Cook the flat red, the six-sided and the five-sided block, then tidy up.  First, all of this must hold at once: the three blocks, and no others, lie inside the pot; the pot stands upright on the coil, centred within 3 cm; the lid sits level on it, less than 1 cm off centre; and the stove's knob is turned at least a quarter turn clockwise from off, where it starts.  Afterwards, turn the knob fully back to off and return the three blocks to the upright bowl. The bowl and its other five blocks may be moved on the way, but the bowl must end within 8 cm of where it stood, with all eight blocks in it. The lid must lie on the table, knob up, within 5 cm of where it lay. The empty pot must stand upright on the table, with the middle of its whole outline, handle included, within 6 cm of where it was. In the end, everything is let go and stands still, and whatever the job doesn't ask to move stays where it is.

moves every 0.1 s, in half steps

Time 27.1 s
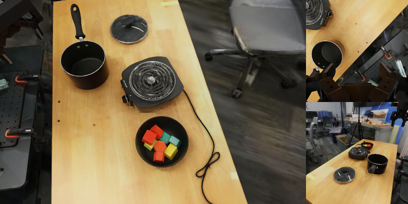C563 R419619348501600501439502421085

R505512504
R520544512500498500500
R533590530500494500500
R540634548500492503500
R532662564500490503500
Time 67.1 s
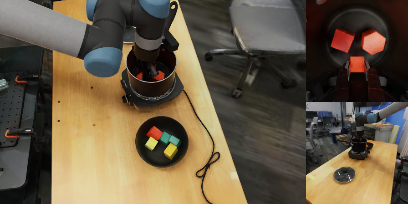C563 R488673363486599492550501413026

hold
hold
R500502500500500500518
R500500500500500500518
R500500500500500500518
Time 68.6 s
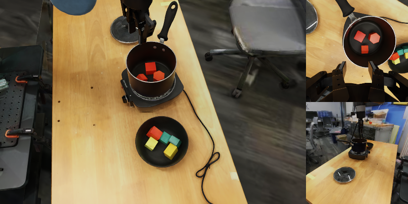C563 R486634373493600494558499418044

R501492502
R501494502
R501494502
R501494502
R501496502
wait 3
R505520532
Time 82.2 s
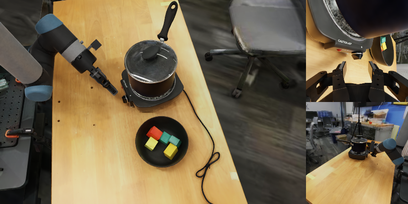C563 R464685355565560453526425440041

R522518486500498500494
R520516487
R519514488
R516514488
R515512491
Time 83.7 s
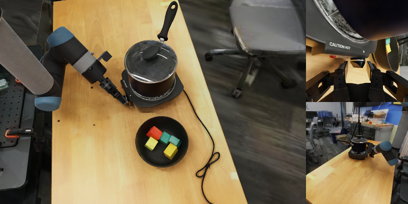C563 R471691350565560453527425440038

hold
R503498500500500500491
R503498500500500500491
R503498500500500500491
R503496500
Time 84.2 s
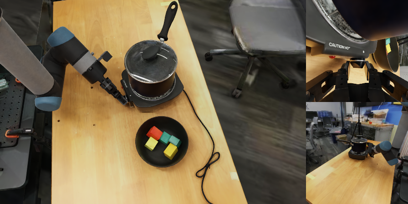C563 R471691349565560453527425440029

R501496502506500501500
R501494502511500504500
R501494502519500508500
R501494502523500510500
R501496502533500513500
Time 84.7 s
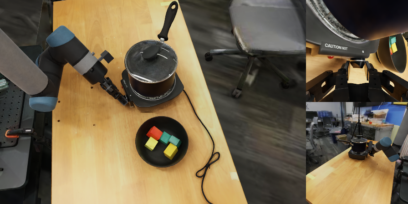C563 R471691350561569461531434431029

R501494502537500515500
R500494503541500517500
R500494503541502517500
R500494503541502517500
R501494502541500517500
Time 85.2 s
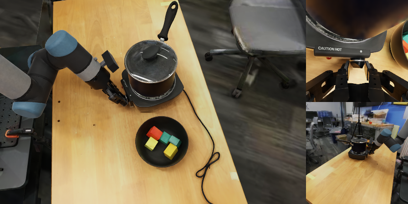C563 R471692350550586486538464415029

R501494502541500517500
R501494502541500517500
R501492502541500517500
R501492502539500515500
R501492502539500515500
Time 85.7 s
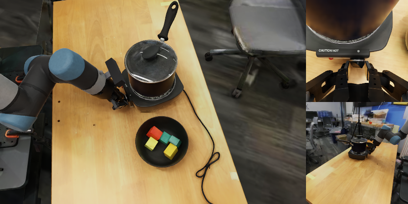C563 R470692351537592515540499409029

R501494502541500517500
R503494500541500517500
R503492500541500517500
R503494500539500515500
R501494502541500517500
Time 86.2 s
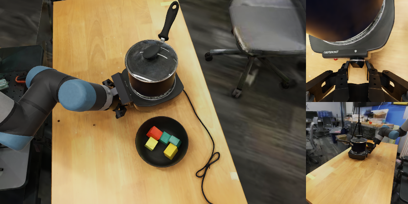C563 R470691351525586545538534414029

R501496502539500518500
R501496502539500518500
R501500502541500517500
R501500502541500517500
R501500502541500517500
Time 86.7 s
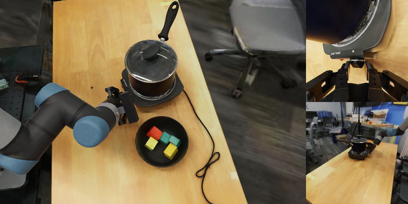C563 R470691351513570570531564430029

R501498502541500517500
R501498502537502515500
R503496500530500512500
R503498500522500508500
R503498500518500507500
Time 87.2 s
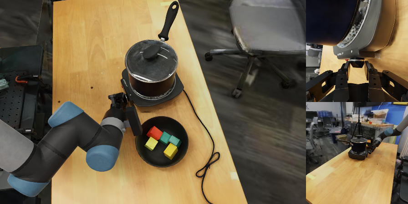C563 R470691351507552585523582448029

R501498502510502503509
R501498502504500502509
R501500502500500500509
R502502499
hold
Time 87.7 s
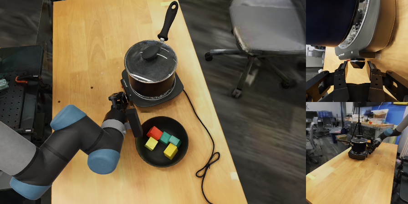C563 R470691351506550587522584450038

hold
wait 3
R500500503505500504500
R500500503512500506500
R501500502511500504500
R502502499
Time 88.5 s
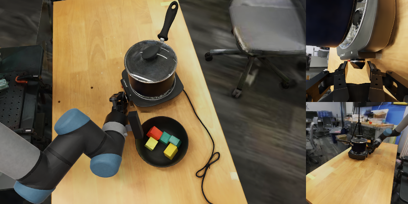C563 R470691352505545589520587455038

R500500497500500500491
R499500498500500500491
R499498498500500500491
hold
R502496499493500498500
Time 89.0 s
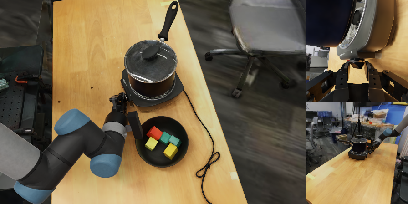C563 R470691352505545589520587455029

R502494499488500494500
R502494499480500490500
R500496500476500488500
R500496500466500486500
R500494500462500484500
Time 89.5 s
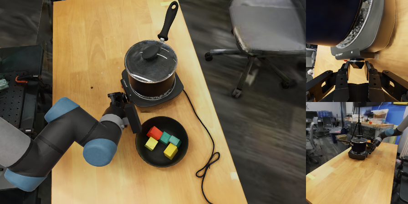C563 R470691351509558581525577442029

R502494499458500482500
R502496499460500481500
R502496499458500482500
R500496500458500482500
R502494499458500482500
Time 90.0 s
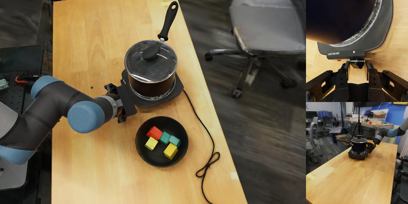C563 R471691351519579558535550421029

R502496499460500481500
R502496499460500481500
R502496499458500482500
R502494499458500482500
R502494499458500482500
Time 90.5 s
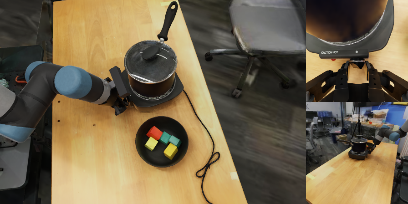C563 R471692350532591527540513409029

R502494499460500481500
R502494499458500479500
R502494499460500481500
R502496499458500482500
R502496499458500482500
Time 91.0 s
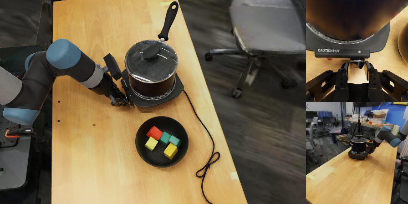C563 R471691350545589497540477411029

R500498497458500482500
R500498497460500481500
R502498499460500481500
R502498499458500479500
R502498499458500482500
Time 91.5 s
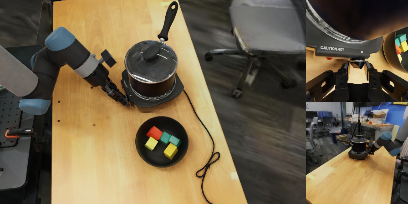C563 R471691350557578472535447423029

R502498499458500482500
R502498499458500482500
R500496500464500483500
R500496500469500486500
R500496500477500490500
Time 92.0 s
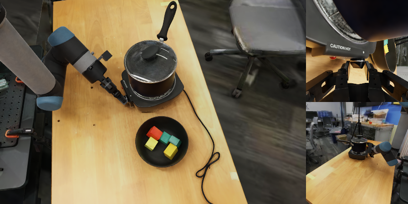C563 R471691349566556451525421444029

R500498500483500491500
R500498500491500495516
R500496500496500498516
R500498500500500500515
hold
